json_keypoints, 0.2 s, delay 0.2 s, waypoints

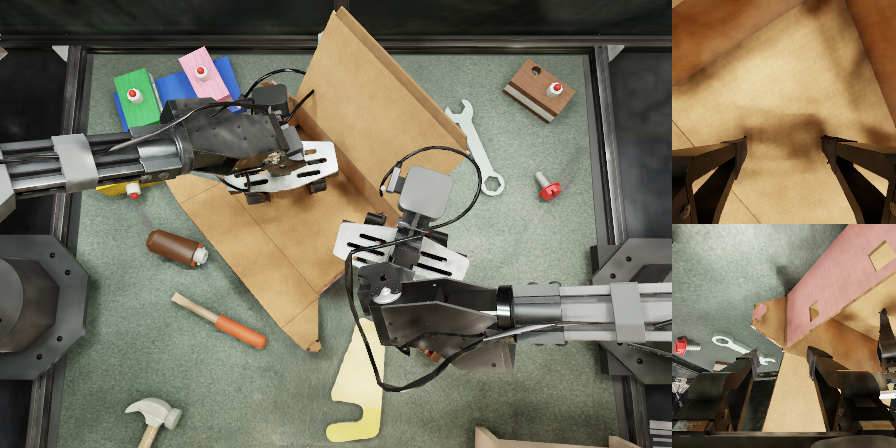R 107 -84 97, 55 -17 -82, 28 96 -1, 46. L 173 79 15, 1 -1 -100, 19 -98 1, 58. Camera -1 2 712, 18 1 -98, 1 -100 0
{"right": {"points": [41.8, -63.7, 195.8, 98.1, -115.8, 97.8, 116.4, -52.7, 96.8]}, "left": {"points": [171.9, 81.2, 135.3, 180.1, 41.3, 15.8, 165.0, 117.7, 14.7]}}

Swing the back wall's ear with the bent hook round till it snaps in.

{"right": {"points": [40.1, -63.7, 171.0, 98.3, -114.1, 73.2, 116.2, -50.3, 73.4]}, "left": {"points": [176.0, 87.5, 127.3, 184.4, 49.4, 7.4, 168.3, 125.3, 7.2]}}
